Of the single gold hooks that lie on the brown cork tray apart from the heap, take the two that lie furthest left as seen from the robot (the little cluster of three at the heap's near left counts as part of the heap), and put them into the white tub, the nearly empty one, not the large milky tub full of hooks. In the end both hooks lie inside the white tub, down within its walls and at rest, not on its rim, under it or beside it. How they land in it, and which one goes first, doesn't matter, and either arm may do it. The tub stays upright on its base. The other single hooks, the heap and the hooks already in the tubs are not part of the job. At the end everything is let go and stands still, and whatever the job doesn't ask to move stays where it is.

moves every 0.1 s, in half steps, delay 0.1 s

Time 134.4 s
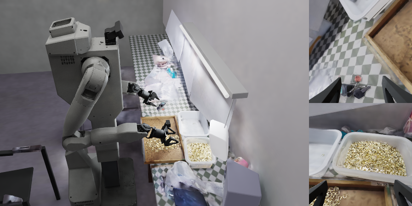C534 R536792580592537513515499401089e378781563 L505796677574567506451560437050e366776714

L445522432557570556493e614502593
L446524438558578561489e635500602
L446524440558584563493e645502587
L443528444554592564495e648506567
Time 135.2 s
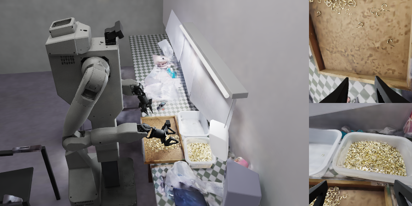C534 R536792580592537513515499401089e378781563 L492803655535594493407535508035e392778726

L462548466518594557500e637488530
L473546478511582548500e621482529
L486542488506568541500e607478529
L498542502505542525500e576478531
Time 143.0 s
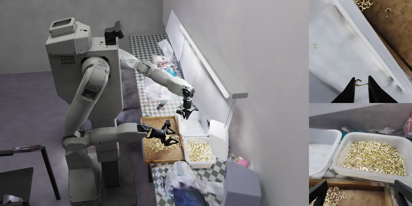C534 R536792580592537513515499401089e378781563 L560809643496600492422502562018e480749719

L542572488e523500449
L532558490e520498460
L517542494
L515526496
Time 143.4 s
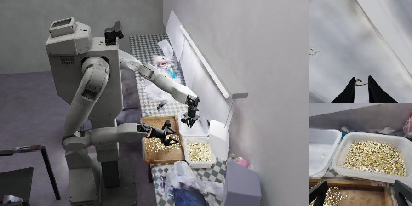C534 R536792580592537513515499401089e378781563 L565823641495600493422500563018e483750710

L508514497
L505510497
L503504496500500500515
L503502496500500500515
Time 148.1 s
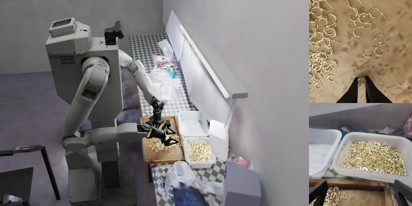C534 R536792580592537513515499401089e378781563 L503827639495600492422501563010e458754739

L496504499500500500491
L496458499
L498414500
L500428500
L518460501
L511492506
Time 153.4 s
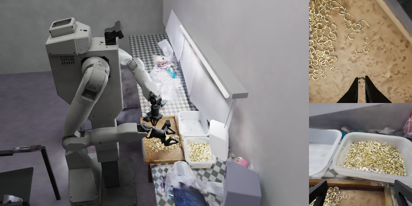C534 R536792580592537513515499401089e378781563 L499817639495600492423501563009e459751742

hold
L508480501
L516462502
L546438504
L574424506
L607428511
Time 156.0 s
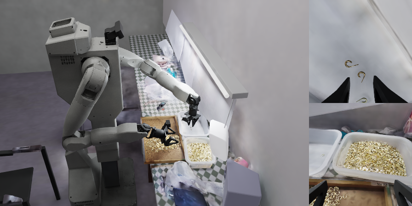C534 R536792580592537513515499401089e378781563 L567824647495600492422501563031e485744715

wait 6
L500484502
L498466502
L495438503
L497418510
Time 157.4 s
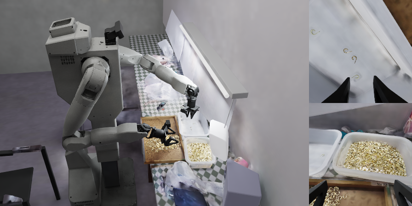C534 R536792580592537513515499401089e378781563 L562802651495600492423501564031e484737726

L470462542
L473478533
L483492518e495484523
L492496503e500486512
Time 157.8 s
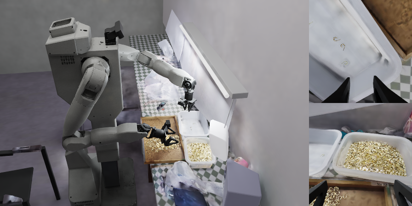C534 R536792580592537513515499401089e378781563 L558797658495600492422501563031e481734734

hold
L502494498
L504492499
L502494498
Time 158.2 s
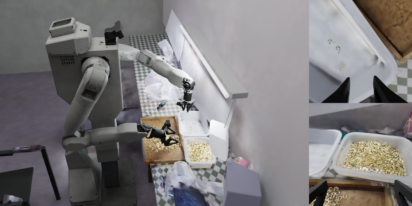C534 R536792580592537513515499401089e378781563 L557798658495600493422500563031e481733735

L500496498
hold
hold
hold
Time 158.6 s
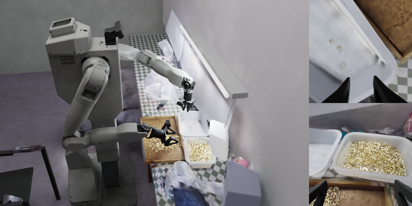C534 R536792580592537513515499401089e378781563 L557797658495600493422501563031e481733735

hold
hold
hold
hold
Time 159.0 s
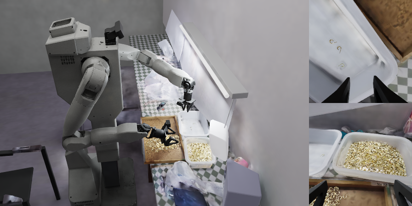C534 R536792580592537513515499401089e378781563 L557797658495600493422501563031e481733735

hold
hold
hold
hold
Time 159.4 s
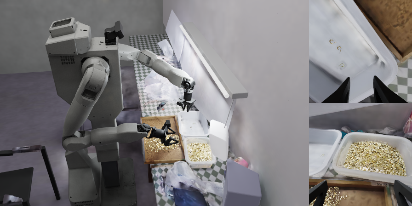C534 R536792580592537513515499401089e378781563 L557797658495600493422501563031e481733735

hold
hold
hold
hold
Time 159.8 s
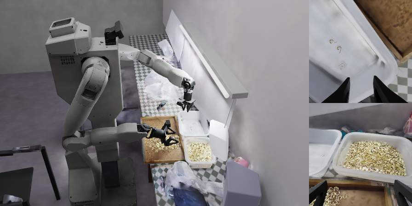C534 R536792580592537513515499401089e378781563 L557797658495600493422501563031e481733735

done
